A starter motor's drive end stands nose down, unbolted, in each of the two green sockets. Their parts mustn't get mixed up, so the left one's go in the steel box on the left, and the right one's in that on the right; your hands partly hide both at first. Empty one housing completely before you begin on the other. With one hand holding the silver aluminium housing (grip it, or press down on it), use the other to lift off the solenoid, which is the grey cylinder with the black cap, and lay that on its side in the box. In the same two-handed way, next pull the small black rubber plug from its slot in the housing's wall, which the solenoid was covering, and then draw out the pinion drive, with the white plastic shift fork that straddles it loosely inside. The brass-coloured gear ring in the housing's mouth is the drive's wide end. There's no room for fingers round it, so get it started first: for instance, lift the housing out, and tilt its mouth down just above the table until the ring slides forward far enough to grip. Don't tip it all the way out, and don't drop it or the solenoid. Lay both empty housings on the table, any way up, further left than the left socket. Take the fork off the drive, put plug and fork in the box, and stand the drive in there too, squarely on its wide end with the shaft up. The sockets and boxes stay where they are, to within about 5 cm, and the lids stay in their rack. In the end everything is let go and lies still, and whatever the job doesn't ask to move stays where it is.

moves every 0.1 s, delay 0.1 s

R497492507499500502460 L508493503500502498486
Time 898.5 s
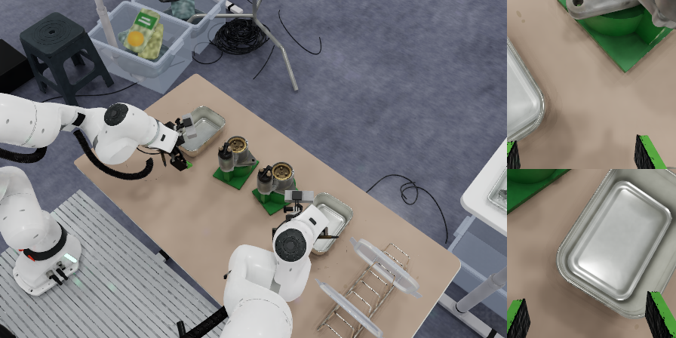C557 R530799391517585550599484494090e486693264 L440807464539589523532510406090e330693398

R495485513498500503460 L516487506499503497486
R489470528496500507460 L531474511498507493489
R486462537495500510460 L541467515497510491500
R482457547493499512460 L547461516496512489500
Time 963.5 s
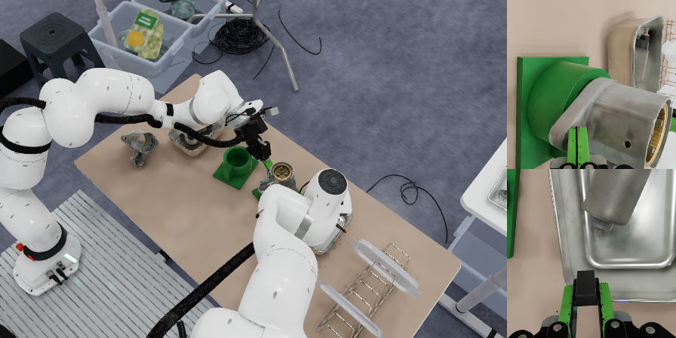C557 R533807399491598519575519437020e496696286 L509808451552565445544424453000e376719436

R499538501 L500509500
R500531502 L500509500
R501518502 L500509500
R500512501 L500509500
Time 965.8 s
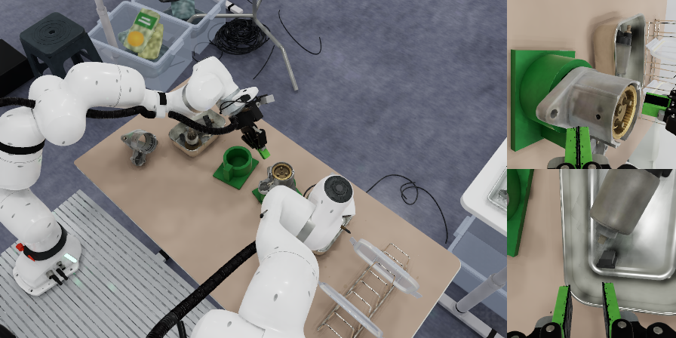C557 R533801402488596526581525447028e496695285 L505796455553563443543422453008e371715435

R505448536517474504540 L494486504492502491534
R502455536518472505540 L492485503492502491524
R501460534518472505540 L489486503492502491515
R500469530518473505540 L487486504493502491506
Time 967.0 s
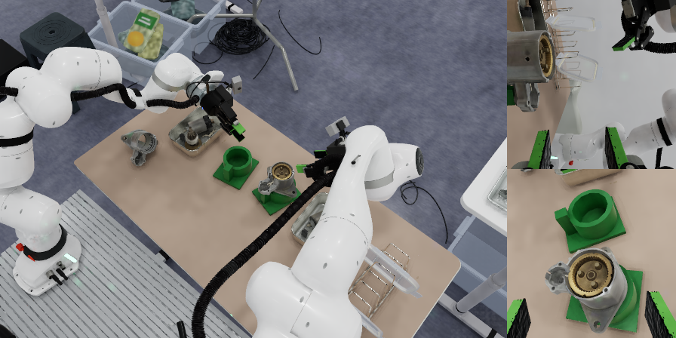C557 R531775436426556537559526576090e519713311 L485778462563516424504402482047e357714445

R493529507517473504500 L466488509492502491500
R493530503515476503500 L469490508493502492500
R495529502513479502500 L473491507495502493500
R498520499509486501500 L482495504496501495500
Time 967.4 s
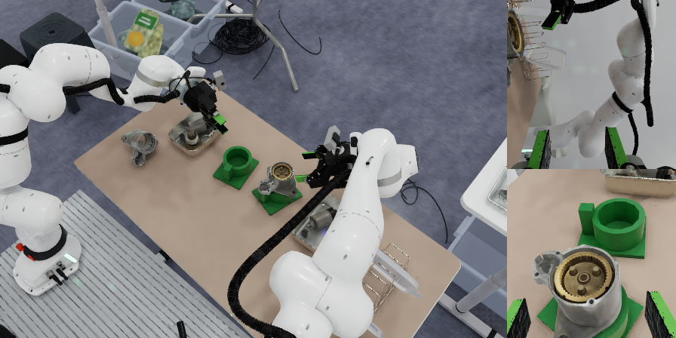C557 R527789439413544520526507596090e530732323 L471773466563500422491401493047e352713447

R499513499505490500500 L487497503497501497500
R501503498502495499500 L495500501
R500497498
R501496498
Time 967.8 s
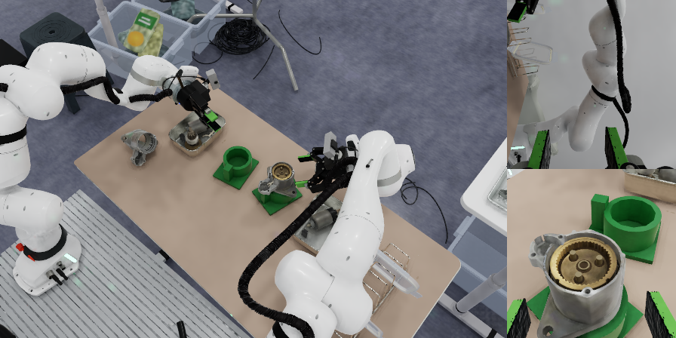C557 R526795440410542513514500599090e533743328 L467771467562495421487401496047e350713448

R501497497
R501498497
R501498497
R501497497
R500498498
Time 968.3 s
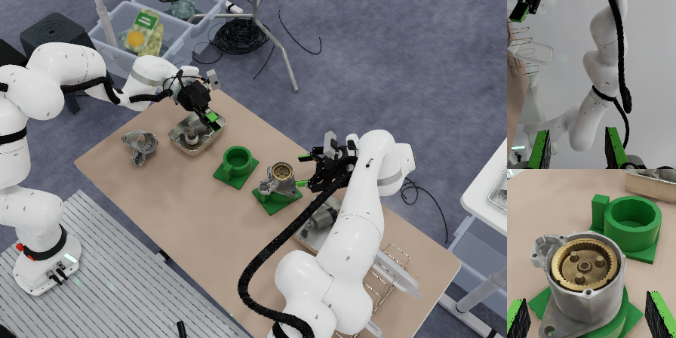C557 R526794439410543512514500599090e533743328 L467771467562495421487401496047e350714449

hold
hold
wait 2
R493505502
R486510503
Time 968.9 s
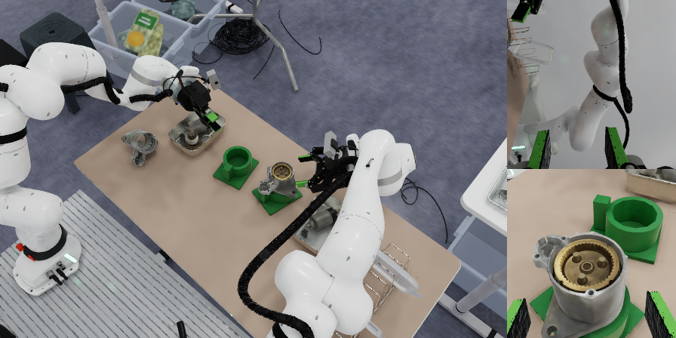C557 R526794439410542512514501599090e532742328 L467771467562495421487401496047e350714449

R479515504
R479515503
R482512502
R484511502
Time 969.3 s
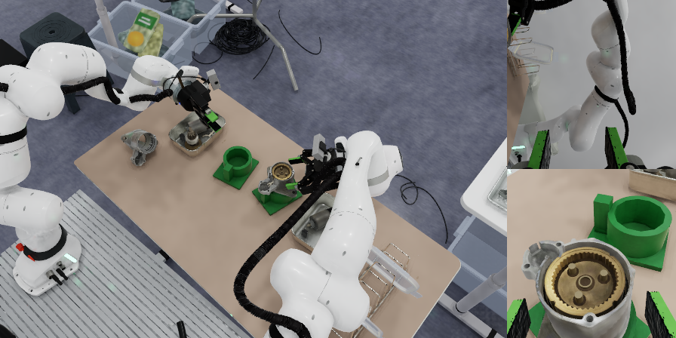C557 R518800440410543512513501599090e530740328 L467771467562495421487401496047e350714449

R486509503
R487508503
R493504501501501500460
R499501500501501501460
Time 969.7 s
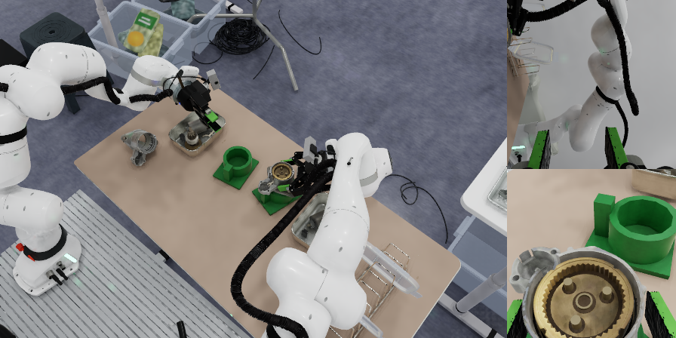C557 R513804441410543512514501599089e528738328 L467771467562495421487401496047e350714449

R501499500500501501460
R501499500500500501460
R500489500500500500460
R500478500500499500460
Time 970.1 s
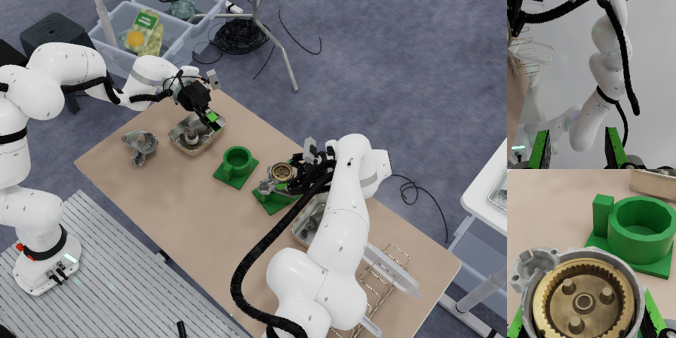C557 R513804441410542513515500599077e528737328 L467771467562495421487401496047e350714449

R500462500500500500460
R499450501
R489453501495501503490 L499500500
R478459501490502506490
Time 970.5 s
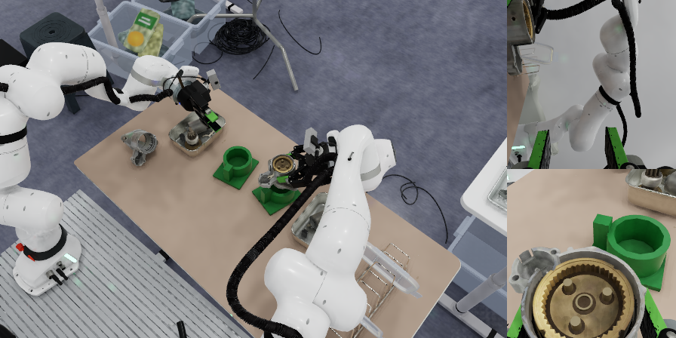C557 R513791441411544512515502599077e527734326 L467771467562495421487401496047e350714449

R460469504481504509490 L498501501
R449472506474507511490 L497501501
R445474505472507512490 L496501501
R449477505472507511490 L496501501
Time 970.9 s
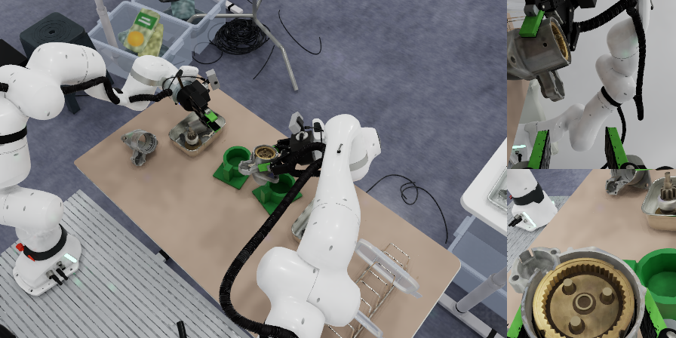C557 R495780442407536506519534592077e523731327 L466772468561495421487401496047e350714449

R455480504471507511490 L496501501
R456481505471507512490 L496501500
R459485506472508512490 L496501500
R462486506472508512490 L496501500
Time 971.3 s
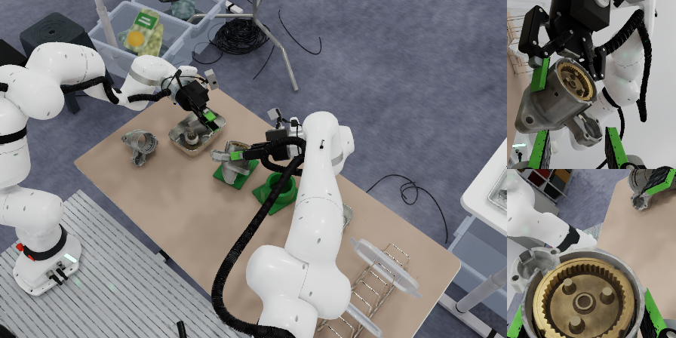C557 R476776444403523503519573566077e518730329 L465772468561495421487401496047e349714449

R466489505472507512490 L496500501
R467491505472507512490 L496500501
R474494506475506510490 L496501500
R479494505479505509490 L496501500
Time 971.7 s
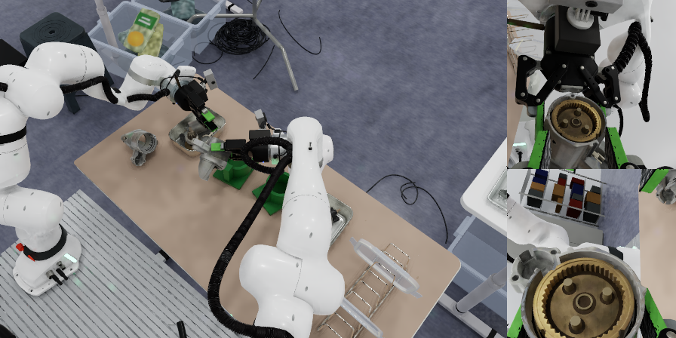C557 R462775446401510506511595529077e515729330 L464772468561495421487401496047e349714449

R488492503486504507490 L497500500
R493493503492503505490 L498499500
R497493502496502503490
R499490501
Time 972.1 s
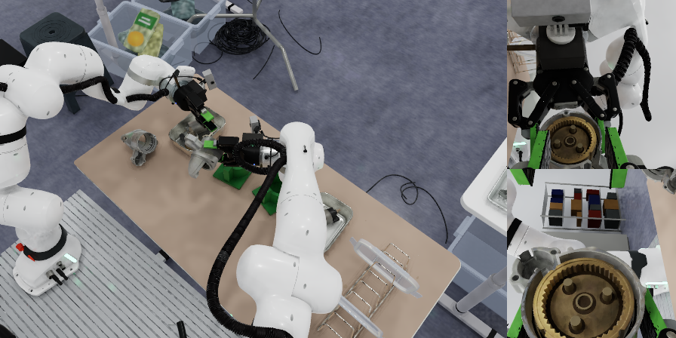C557 R457776446401505509506599510077e513728330 L463773469561495421487401496047e349714449

R500491501
R500491501
R500491501
R500491501
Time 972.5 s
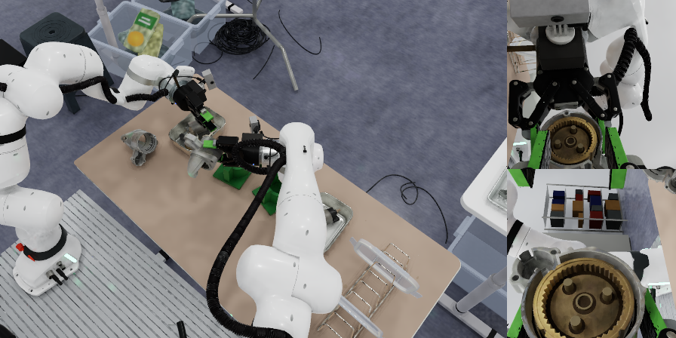C557 R456776447401504509505599509077e513728330 L463773469561495421487401496047e349713449

R500493500
R501497500
hold
hold
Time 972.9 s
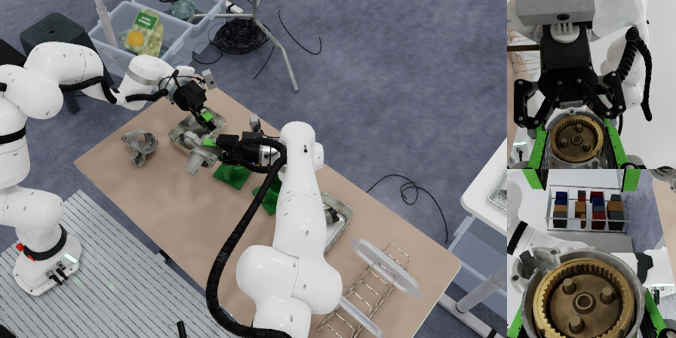C557 R457774447401503510504599509077e513728329 L463772468561495421487401496047e349713449

hold
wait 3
R500499501 L505499491503499499512
R500499500498500501490 L510498483506499497512
R499499500497500501490 L515496474507498496509
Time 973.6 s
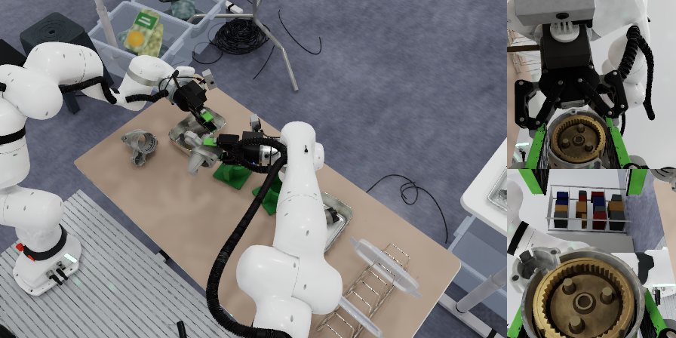C557 R457774447401503510504600509077e513728329 L464772466562496421485401493055e349712447

R499499500497499502490 L517496473508498495500
R500498500496500502490 L511498479505499497500
R501497500496500502490 L507498485
R501495500493500504490 L501499492494499503500
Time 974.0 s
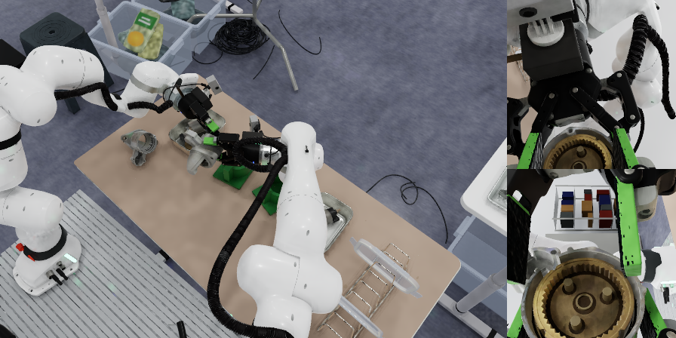C557 R456773447400501509501600504077e514729330 L469771456563500422481403484059e350708441

R500492499489500506490 L498500492490499506500
R500492500487500508490 L497499495488500507500
R501492501487500508490 L498497498487500507500
R502491504486501509490 L499497499486500507500
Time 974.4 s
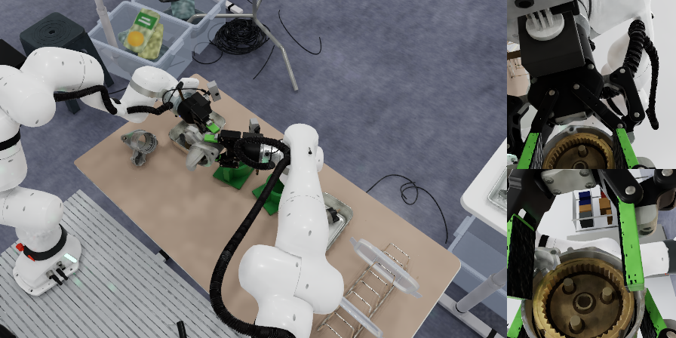C557 R456770446401493509492599488077e514729330 L469771454564495423490401498059e350707440

R503492504486501508490 L500499499486500507500
R503492504486501508490 L500498499487501506500
R503492504486501508490 L500498499488501506500
R503494504489501506490 L499498499491501505500
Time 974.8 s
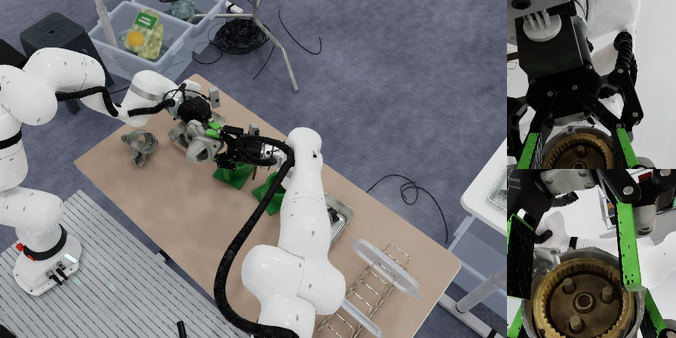C557 R457767447402483511481593468077e516730330 L469770455565487426500402518059e350708442

R502496504492501504490 L499498499493501504500
R502498503496501502490 L499498498496501501500
R501500502 L499499498
R501501502 L499500497
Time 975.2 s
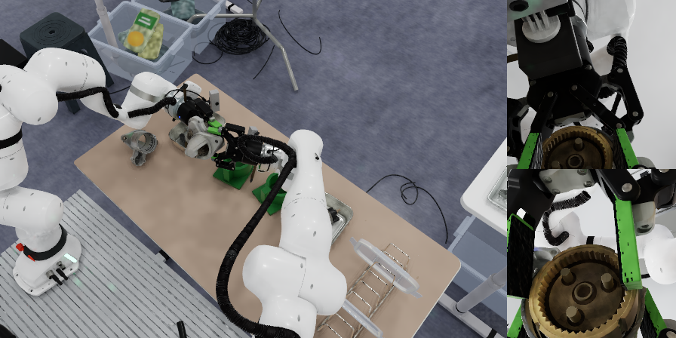C557 R457765448403479513476588460077e516730330 L470770455566484427505403525059e350709442

R502501502 L499499498
R502501502 L499499498
R502501502 L499499498
R502501502 L499499498
R502501502 L499499498
R502501502501501499490 L499501498502501498500
R501502502502501498490 L500502498504501497500
R501505501507501495490 L499503498509501495500
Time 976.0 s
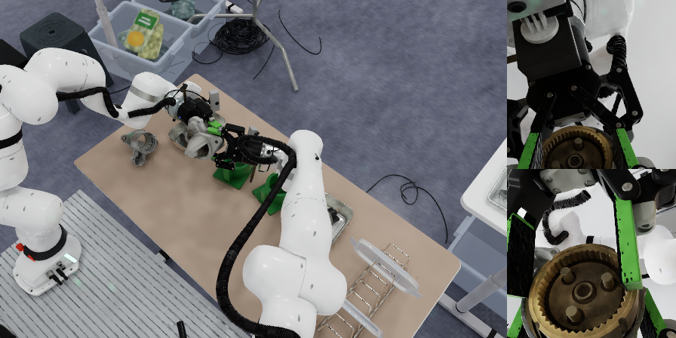C557 R457765448403479513476589461077e516730330 L469770455566484426503403523059e350709442

R500507500511501493490 L499504497512501493500
R500509500513501492490 L499503497514501493500
R500509500514501491490 L499503497515501492500
R500509501514501490490 L500502498515501492500
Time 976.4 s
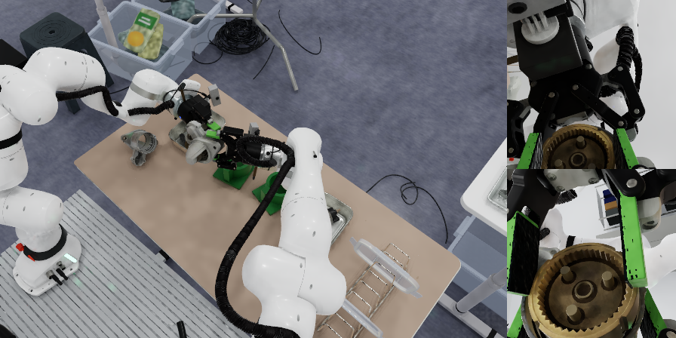C557 R457768447401486510484596477077e516730330 L469771455564491424492400505059e350708441

R500509501514500490490 L499502498515501492500
R500509501512500492490 L499502498514500493500
R500508501511501493490 L500502499513500493500
R501506502508501495490 L501501499511500494500
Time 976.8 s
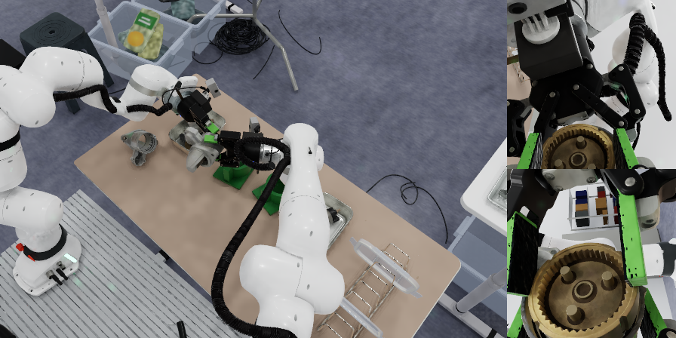C557 R456771446400496508496600497077e515729330 L469771455564500423481403484059e350707439

R500504502505501496490 L501501500508500496500
R500502501 L500500499505500498500
hold
hold
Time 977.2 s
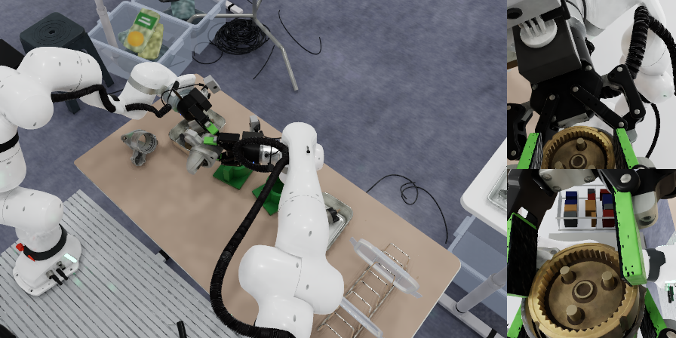C557 R456773446400500509500600504077e514729330 L469771455564504423476406475059e349706437

hold
hold
hold
hold
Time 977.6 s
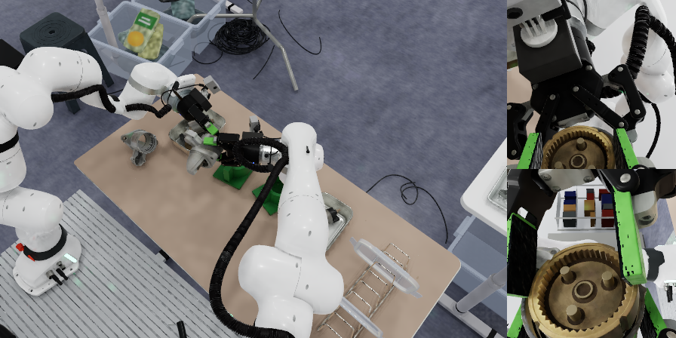C557 R456773446400500509500600504077e514729329 L469771455564504423476406475059e349706437

hold
hold
L501501500499501501513
L503503500498501501513
L501503499495501503510
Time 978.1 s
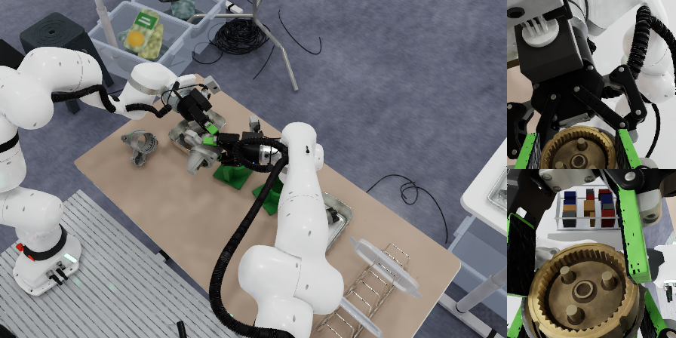C557 R456773446400500509501600504077e514728329 L470771454564504423476406475067e350706437

L498502499492502504500
L497501499493502504500
L497501500494502503500
L498501501497501502460
